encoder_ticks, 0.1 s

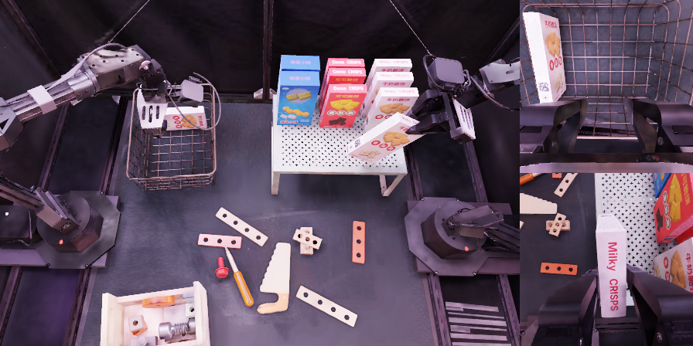R joints -71 -41 27 37 89 -68, 135 -289 324, 0 64 -77, 100 0 0, 20. L joints 44 -7 19 2 76 37, 220 255 179, 2 -2 -100, -100 -9 -2, 38. Camera -293 8 957, 44 0 -90, 2 -100 1
1237,1579,2355,2473,3059,1272,20,2548,1964,2270,2070,2918,2469,38

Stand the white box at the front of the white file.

1237,1579,2355,2473,3059,1272,0,2552,1982,2273,2070,2926,2470,40
